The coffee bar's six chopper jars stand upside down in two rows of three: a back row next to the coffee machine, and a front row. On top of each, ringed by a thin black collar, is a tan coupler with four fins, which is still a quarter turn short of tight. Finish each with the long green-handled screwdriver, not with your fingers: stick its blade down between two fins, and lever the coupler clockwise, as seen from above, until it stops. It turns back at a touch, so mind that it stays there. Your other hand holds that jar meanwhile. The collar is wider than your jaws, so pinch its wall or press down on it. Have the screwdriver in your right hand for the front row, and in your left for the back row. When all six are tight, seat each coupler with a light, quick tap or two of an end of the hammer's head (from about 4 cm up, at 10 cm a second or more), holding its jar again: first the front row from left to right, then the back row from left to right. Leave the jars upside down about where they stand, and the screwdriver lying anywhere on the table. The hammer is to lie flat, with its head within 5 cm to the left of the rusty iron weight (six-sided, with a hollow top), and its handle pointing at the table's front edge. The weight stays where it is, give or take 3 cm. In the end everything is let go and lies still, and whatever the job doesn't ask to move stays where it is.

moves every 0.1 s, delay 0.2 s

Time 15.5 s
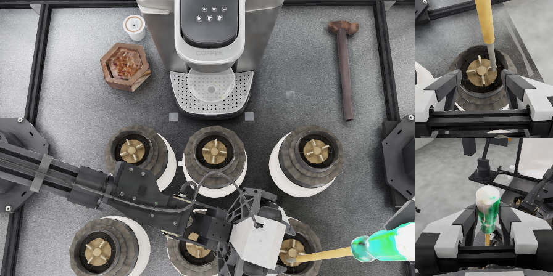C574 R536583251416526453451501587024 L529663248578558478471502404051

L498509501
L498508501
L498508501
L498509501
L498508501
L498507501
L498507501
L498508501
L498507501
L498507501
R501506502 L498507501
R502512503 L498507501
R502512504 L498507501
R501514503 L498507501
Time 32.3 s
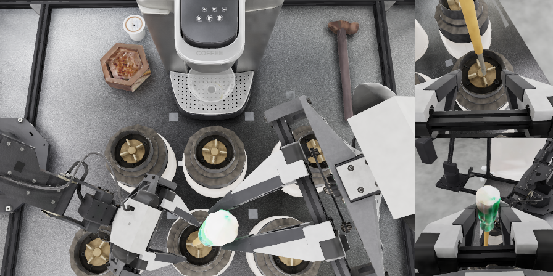C574 R498585254410532470467497595024 L489659252576559472465502406051

R501491494495499502490
R504489494495499502490
R505489494496499502490
R505489494496499502490
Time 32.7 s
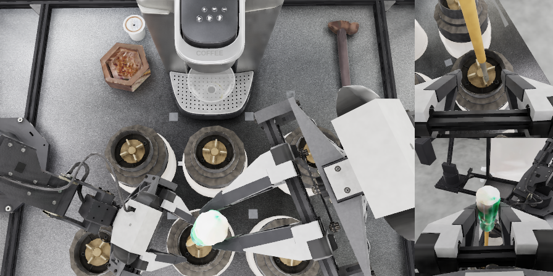C574 R497586254410532470468498595024 L489660252575560472464502407051

R505489494496499502490
R505490495496499501490
R504491496497499501490
R504491497
R504493498
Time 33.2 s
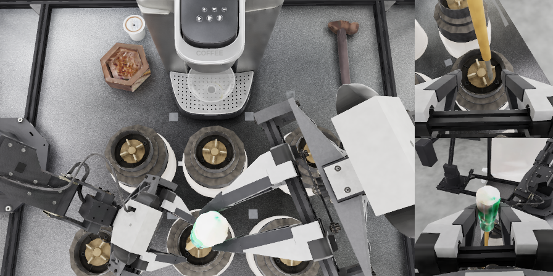C574 R497585253410531469467500595024 L489660252575560472464502407051

R503495499
R502496500
hold
hold
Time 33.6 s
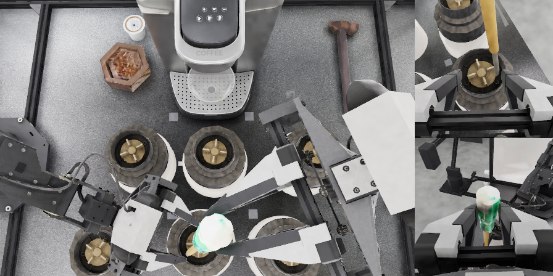C574 R498584253410530468467501594024 L489660252575560472464502407051

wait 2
R505505505 L502507501
R509510509500502501490 L503515501
R507517507 L501518501
R502523504 L497521502
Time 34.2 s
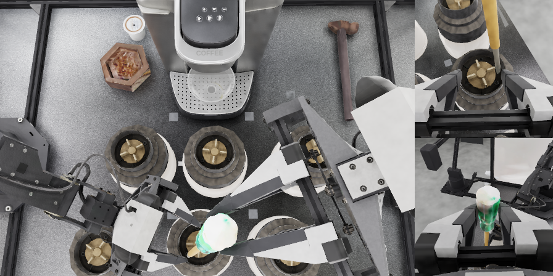C574 R500583253410529468467501594024 L490661251576559472465501407051

R499523502 L496515503
R498522501 L496510503
R498516501 L495509504
R499511501 L495510504502500502500
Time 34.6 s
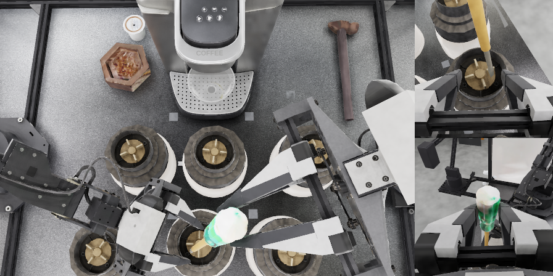C574 R501587254409528469468500595024 L491663251577557471464501407051

R497509504 L495510504502500503500
R495509507501502498490 L495509504502500503500
R495509507 L495509504502500502500
R495509507 L495510504502500503500
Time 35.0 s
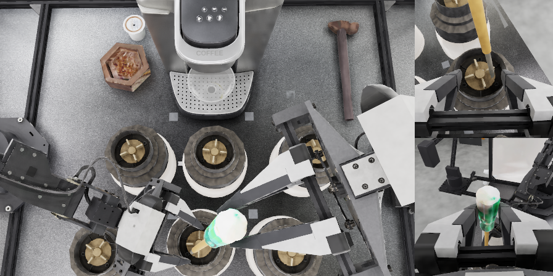C574 R501588255409528469468501595024 L491663251577557471464501407051

R496508507 L496509504502500502500
R496508508501502498490 L496509504502500502500
R496508508501502498490 L496509504502500503500
R496508507 L495510504502500503500
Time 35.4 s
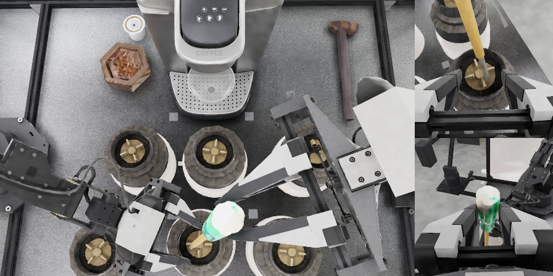C574 R500588256409528470469501595024 L491663251577557471464501407051

R496507508501502499490 L496509504502500503500
R497507507 L496509504502500503500
R498507507 L496509504502500503500
R499507506 L496509504502500503500
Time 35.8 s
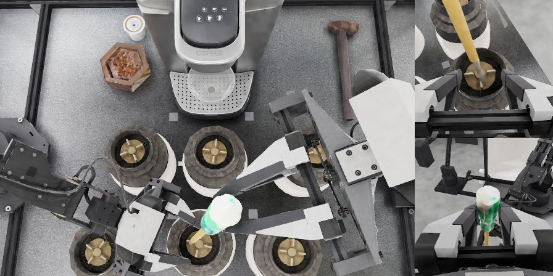C574 R500588258409529471470501595024 L491663251577557471464501407051

R498508505 L496509504
R498508504 L496509504
R498508503 L496509504502500502500
R498510503 L496509504
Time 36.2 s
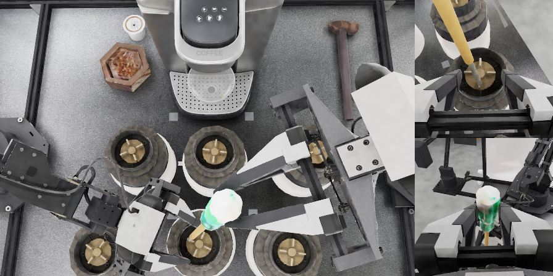C574 R500588259408528472470500596024 L491663251577557471464501407051

R498508503 L496509504502500502500
R498508502 L496509504502500503500
R498508502 L495510504502500503500
R498507502 L496509503502500502500
R498507501 L497508503
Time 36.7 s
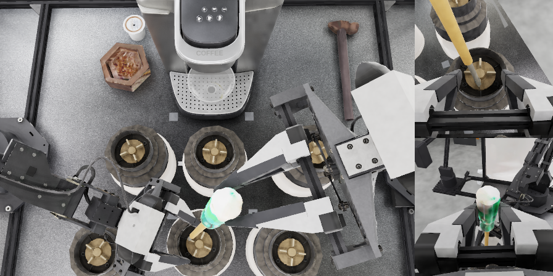C574 R500588259408528472471501596024 L491663251577557471464501407051

R498506500 L497508503
R498506500 L497508503
R498505500 L497507503
R498506500 L497507503
R498504500 L496508503502500502500
R500497500 L497509503502500502500
R501491500 L497508503
R501486501 L496508503
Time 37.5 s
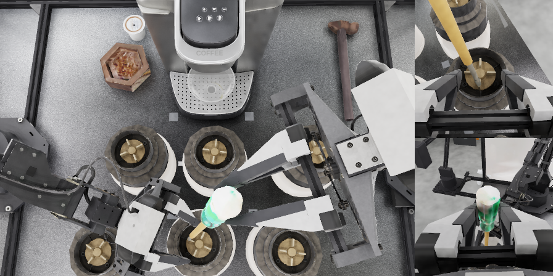C574 R500588259408528472471501596024 L491663251577557471464501407051

R502480501 L496508503
R501480497 L496508503
R501477494498500503490 L496508503
R501478490497499504490 L497509503502500503500
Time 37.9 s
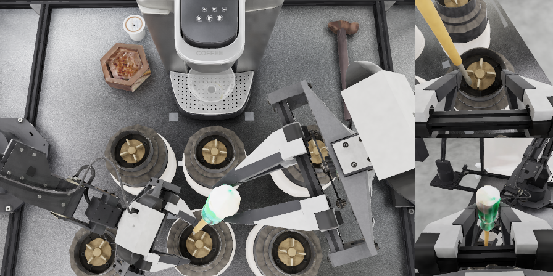C574 R500589260410533473471499596024 L491663251577557471464501407051

R502478487497497504490 L497508503
R502478486497497504490 L496509503
R502478487497497504490 L496508503
R503479490497498504490 L497508503
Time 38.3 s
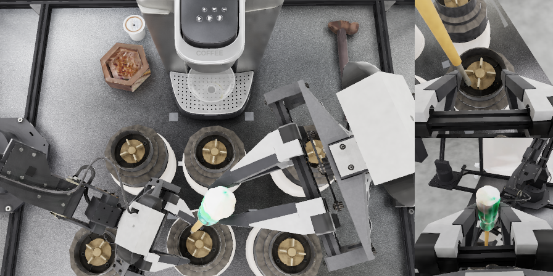C574 R498587259410534473471499596024 L491663251577557471464501407051

R504480492497498504490 L497508503
R505481493497498504490 L497508503
R505481494496499504490 L497509503
R505481494497499504490 L497508503
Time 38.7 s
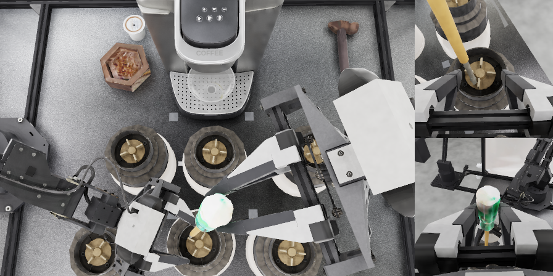C574 R498587257410534472470499595024 L491663251577557471464501407051

R505481494497499504490 L497508503
R504485495498499504490 L497508503
R503489497498499503490 L497508503
R503492500 L497508503
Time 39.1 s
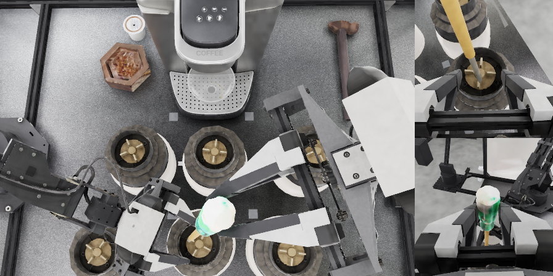C574 R499584256410532471469499595024 L491663251577557471464501407051

R503494501 L497508503
R501496501 L497508503
L497508503
L497508503
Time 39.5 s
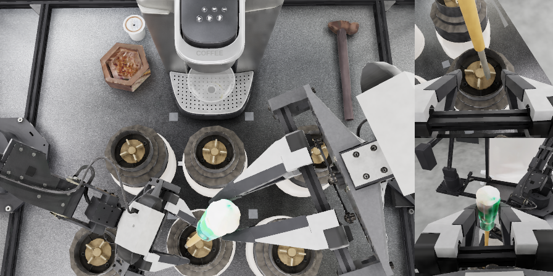C574 R499582256409530470469500595024 L491663251577557471464501407051

L497508503
L497508503
L497508503
R503506502 L497508503
R506512503 L497508503
R506517502 L497508503
R503521502 L497508503
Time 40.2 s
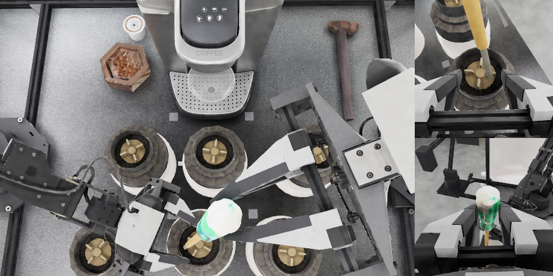C574 R500582256409528470469501595024 L491663251577557471464501407051

R500517501 L497508503
R500515501 L497508503
R500515501 L497508503
R500513501 L497508503
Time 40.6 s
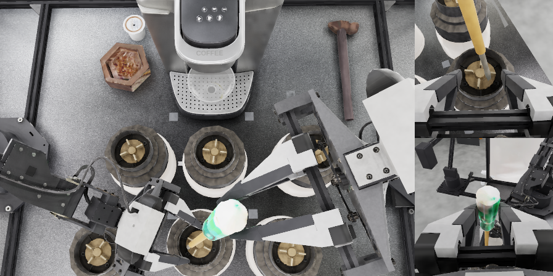C574 R501586256409528470469501595024 L491663251577557471464501407051

R500509501 L497508503
R501506504 L497508503
R501507508501502498490 L497508503
R500507508 L497508503
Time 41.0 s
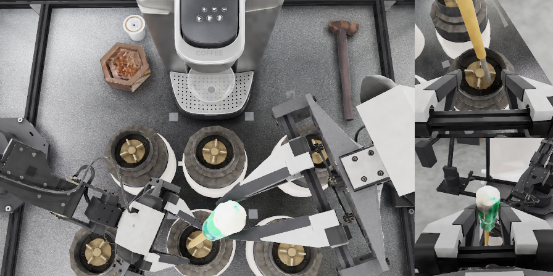C574 R501588256409528470469501595024 L491663251577557471464501407051

R500507508 L497508503
R501507507 L497508503
R501507508 L497508503
R501508507501502498490 L497508503
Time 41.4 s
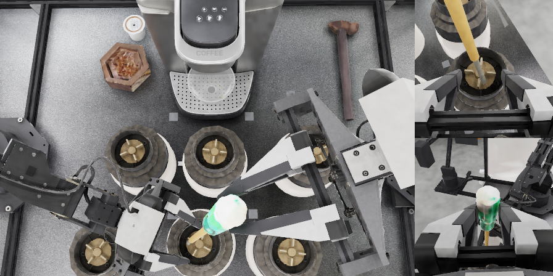C574 R501587258409528471470500595024 L491663251577557471464501407051

R501509507 L497508503
R501508505 L497508503
R501508504 L497508503
R500508504 L497508503
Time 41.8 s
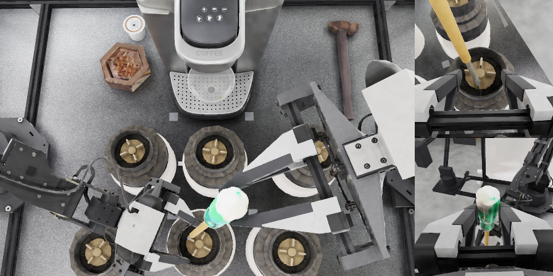C574 R501588259408528472471500596024 L491663251577557471464501407051

R500508503 L497508503
R500508503 L497508503
R500507503 L497508503
R500506502 L497508503
R500503502 L497508503
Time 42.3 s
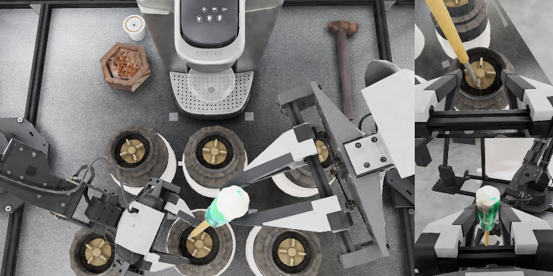C574 R501588259408529472471500596024 L491663251577557471464501407051

L497508503
L497508503
L497508503
L497508503
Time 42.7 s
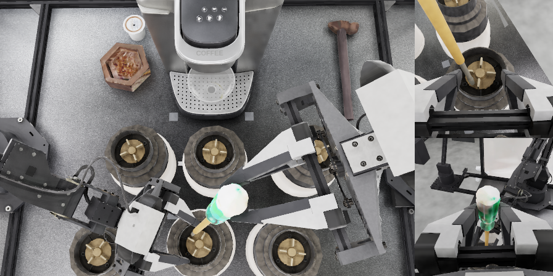C574 R501589260409530473472500596024 L490663251577557471464501407051

R501495500 L497508503
R502489500 L497508503
R502481500 L497508503
R502476500 L497508503
R503481495499499502490 L497508503
R503488489499497501490 L497508503
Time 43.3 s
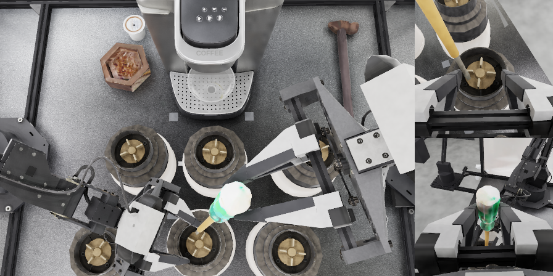C574 R502586260409531473472500596024 L490663251577557471464501407051

R503492487499496501490 L497508503
R503493486500496501490 L497508503
R503494486500497501490 L497508503
R502494486500497502490 L497508503
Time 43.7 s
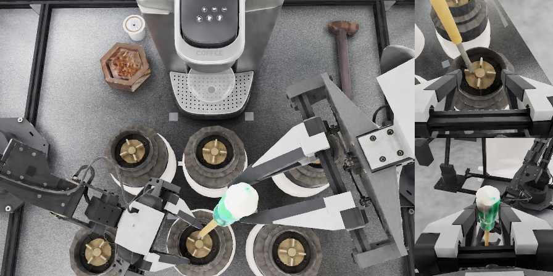C574 R503585259409531471470501595024 L490663251577557471464501407051

R502494486500497502490 L497508503
R502494487500497502490 L497508503
R501495490 L497508503
R500495493 L497508503
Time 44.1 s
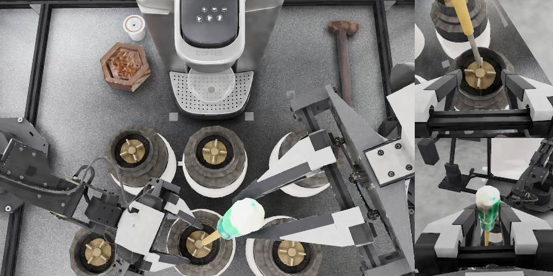C574 R504584256410531469468500595024 L490663251577557471464501407051

R500495494 L497508503
R499495495 L497508503
R499495495 L497508503
R499495495 L497508503
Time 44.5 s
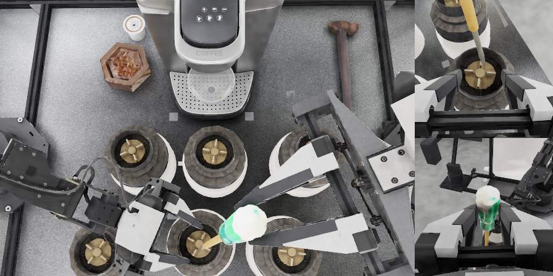C574 R505584255410531469467500594024 L490663251577557471464501407051

R499497496 L497508503
R499499497 L497508503
L497508503
L497508503
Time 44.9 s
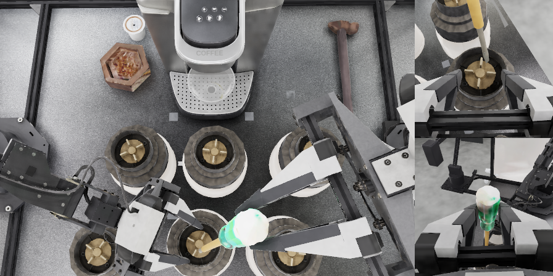C574 R505583254410530468466500594024 L490663251577557471464501407051

L497508503
L497508503
L497508503
R501504501499499499490 L497508503
R503507502 L497508503
R502513503 L497508503
R502518505 L497508503
R502517505 L497508503
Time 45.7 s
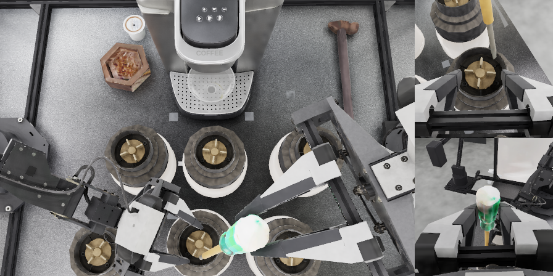C574 R505584252411529466465501594024 L490663251577557471464501407051

R502515506 L497508503
R502509505 L497508503
R502505505 L497508503
R498504504 L497508503
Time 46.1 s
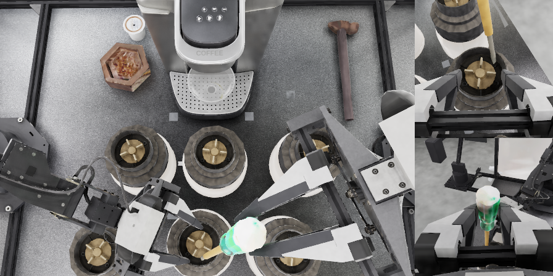C574 R505588252411530466464502593024 L490663251577557471464501407051

R495504503 L497508503
R493505504 L497508503
R492504506501502500490 L497508503
R492502508 L497508503
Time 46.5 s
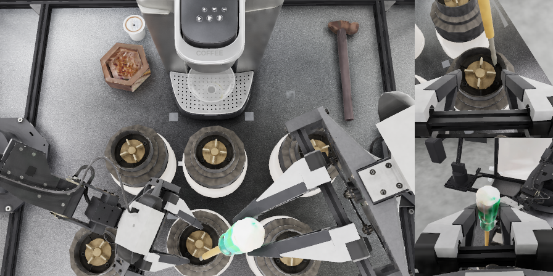C574 R504589252411529466464502593024 L490663251577557471464501407051

R492501507 L497508503
R492500507500502500490 L497508503
R493499506 L497508503
R494499508501503500490 L497508503
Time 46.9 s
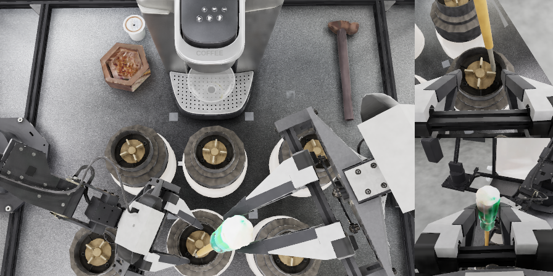C574 R502590253411530467466501594024 L490663251577557471464501407051

R495500508 L497508503
R497500509 L497508503
R498500509 L497508503
R499499510 L497508503
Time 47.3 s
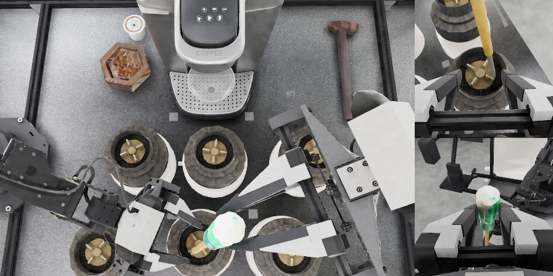C574 R500590254410530468467501594024 L490663251577557471464501407051

R500500509500502500490 L497508503
R500500510 L497508503
R500500511501503500490 L497508503
R501500509 L497508503
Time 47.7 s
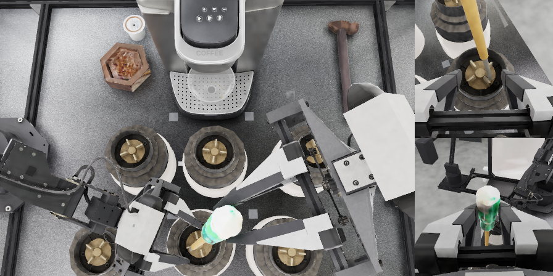C574 R500590255410530469468501595024 L490663251577557471464501407051

R501499507 L497508503
R502500506 L497508503
R502499505 L497508503
R502499505 L497508503
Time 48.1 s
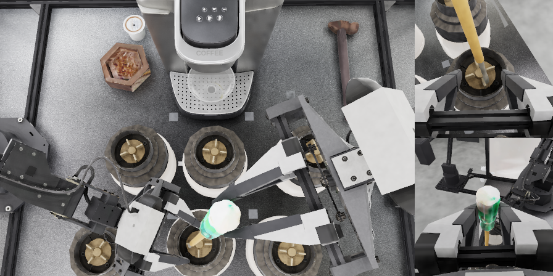C574 R500590256409530470469501595024 L490663251577557471464501407051

R501500505 L497508503
R501500505 L497508503
R500501505 L497508503
R500501504 L497508503
R499503503 L497508503
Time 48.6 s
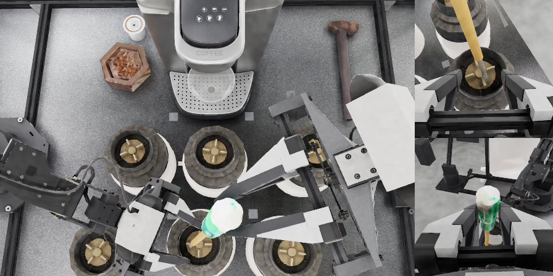C574 R500589257409530470469502595024 L490663251577557471464501407051

R499503503 L497508503
R499502502 L497508503
R499502502 L497508502
R499502501 L497508502
R499502501 L497508503
R499502501 L497508503
L497508503
L497508503
L497508503
L497508503
L497508503
R501493501 L498505503
R502487501 L498502503
R502481501 L497490502
